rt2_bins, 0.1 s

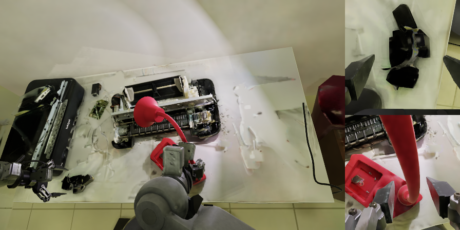R 297 -101 167, 47 -1 -88, -2 -100 0, 44. L 207 397 65, 8 -33 -94, -97 -24 0, 88. Camera 146 -221 857, 39 26 -89, 11 -97 -23

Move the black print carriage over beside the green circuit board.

0 128 128 128 128 128 128 125 128 128 128 128 128 128 1
